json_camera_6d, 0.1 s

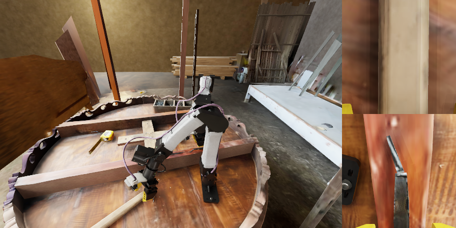R 150 161 800, -1 87 49, -23 -48 85, 32. L -136 358 654, -39 92 8, -67 -34 65, 61. Camera 663, 0 -88 -48
{"right": {"position": [0.150, 0.161, 0.800], "rotation": [-0.972, 0.104, -0.210, -0.234, -0.476, 0.848], "gripper": 0.032}, "left": {"position": [-0.136, 0.358, 0.654], "rotation": [-0.626, -0.200, -0.754, -0.675, -0.345, 0.652], "gripper": 0.061}}

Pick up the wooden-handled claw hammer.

{"right": {"position": [0.150, 0.161, 0.800], "rotation": [-0.972, 0.102, -0.210, -0.234, -0.475, 0.848], "gripper": 0.033}, "left": {"position": [-0.140, 0.361, 0.655], "rotation": [-0.637, -0.202, -0.744, -0.657, -0.364, 0.661], "gripper": 0.060}}
